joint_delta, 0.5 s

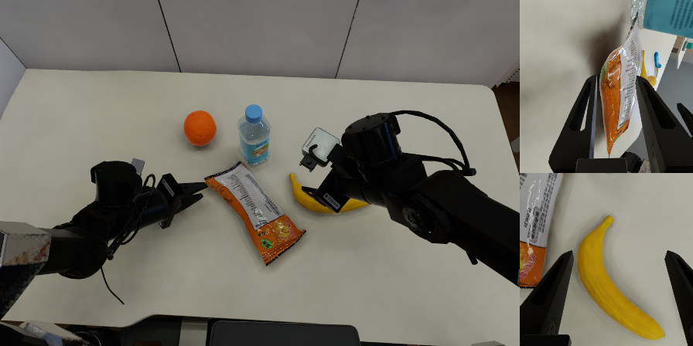R joints 33 102 -71 20 5 -22, 322 -85 118, 48 43 -76, 81 -55 20, 75. L joints -21 100 -22 -41 -26 -74, 300 143 53, 54 -66 -52, 34 -40 85, 33. Camera 56 10 665, 43 2 -90, 5 -100 0

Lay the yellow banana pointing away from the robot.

R450552372735539304493 L510425443619492507501
